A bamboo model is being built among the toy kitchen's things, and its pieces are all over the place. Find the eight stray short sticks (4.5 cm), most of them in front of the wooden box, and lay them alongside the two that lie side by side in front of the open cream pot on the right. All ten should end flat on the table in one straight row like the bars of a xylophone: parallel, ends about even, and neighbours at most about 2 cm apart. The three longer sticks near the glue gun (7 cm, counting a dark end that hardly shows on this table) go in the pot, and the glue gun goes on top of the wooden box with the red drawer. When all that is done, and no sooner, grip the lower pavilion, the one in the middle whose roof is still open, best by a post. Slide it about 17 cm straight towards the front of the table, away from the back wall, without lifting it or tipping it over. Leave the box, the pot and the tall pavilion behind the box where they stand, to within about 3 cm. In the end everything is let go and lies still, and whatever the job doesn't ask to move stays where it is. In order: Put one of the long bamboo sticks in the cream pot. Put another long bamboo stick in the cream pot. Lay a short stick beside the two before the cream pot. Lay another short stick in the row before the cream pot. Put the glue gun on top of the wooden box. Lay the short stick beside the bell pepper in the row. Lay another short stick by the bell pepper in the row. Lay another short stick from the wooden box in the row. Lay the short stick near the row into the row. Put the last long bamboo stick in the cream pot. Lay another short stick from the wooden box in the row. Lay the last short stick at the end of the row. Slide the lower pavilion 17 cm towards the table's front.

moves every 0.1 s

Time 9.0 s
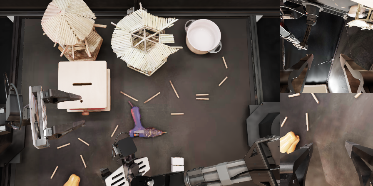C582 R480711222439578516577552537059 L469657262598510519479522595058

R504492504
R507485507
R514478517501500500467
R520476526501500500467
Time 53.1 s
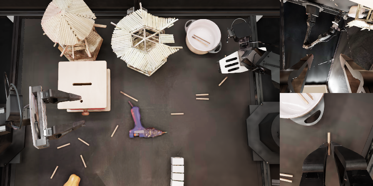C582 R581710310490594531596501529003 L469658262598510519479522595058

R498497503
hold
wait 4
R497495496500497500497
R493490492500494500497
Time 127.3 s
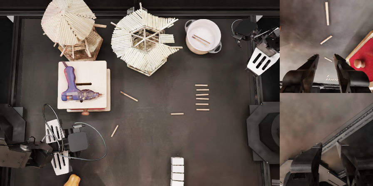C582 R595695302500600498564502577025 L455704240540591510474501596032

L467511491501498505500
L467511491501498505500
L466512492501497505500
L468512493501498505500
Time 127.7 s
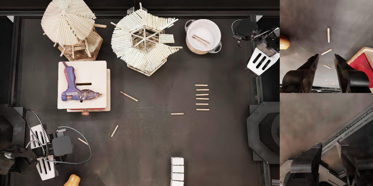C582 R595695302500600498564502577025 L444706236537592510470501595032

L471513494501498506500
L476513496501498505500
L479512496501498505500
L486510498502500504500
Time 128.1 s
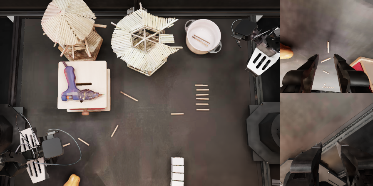C582 R595695302500600498564502577025 L437708234535593510467502595032

L489510499502500504500
L489510499503499504500
L489510499502499503500
L491509500503501503500
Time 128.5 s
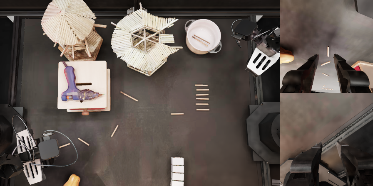C582 R595695302500600498564502577025 L434709233534594510466502594032

L493510501503501503500
L493512501503500503500
L493513500502500503500
L493513500503501503500
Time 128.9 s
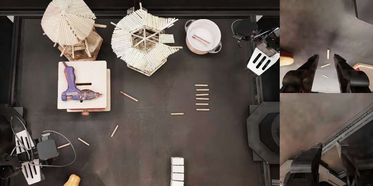C582 R595695302500600498564502577025 L433711233534593510466503594032

L494511501503501503500
L495509502503501504500
L496507502503501504500
L496507502503500503500
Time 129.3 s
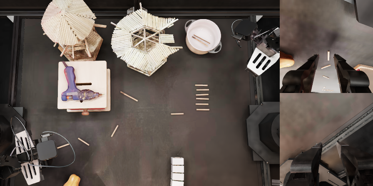C582 R595695302500600498564502577025 L432711233534593510466503594032

L497507502503500503500
L497507503503500503500
L497505502502500503500
L499503501
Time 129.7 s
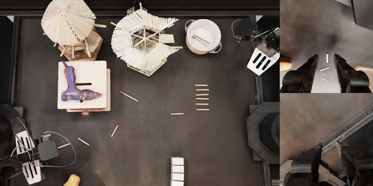C582 R595695302500600498564502577025 L432713233532594512466500594032

hold
hold
hold
hold
L503500500
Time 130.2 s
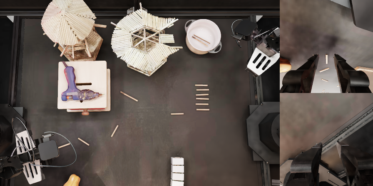C582 R595695302500600498564502577025 L431714233531594512466499594032

L506501501
L508501502
L509501502
L510501502
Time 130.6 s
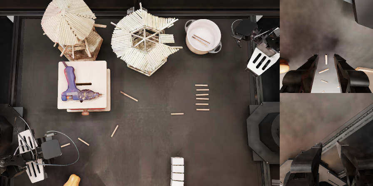C582 R595695302500600498564502577025 L433715234530595512466499594032

L509500501
L510500502
L510501502
L509501502
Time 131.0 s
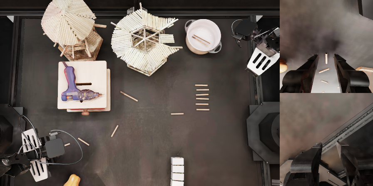C582 R595695302500600498564502577025 L435716235530595512466499594032

L510501502
L510501502
L510500502
L510500502
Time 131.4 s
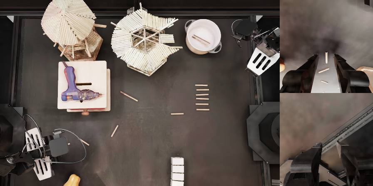C582 R595695302500600498564502577025 L437716235530595512466498594032

L510501502499501499500
L509501502
L507501502
L505501500
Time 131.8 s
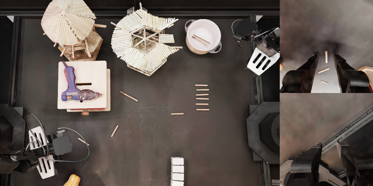C582 R595695302500600498564502577025 L439717236530595512467499594032

L503502500
L504502500
L503501500
L500500500500500500500
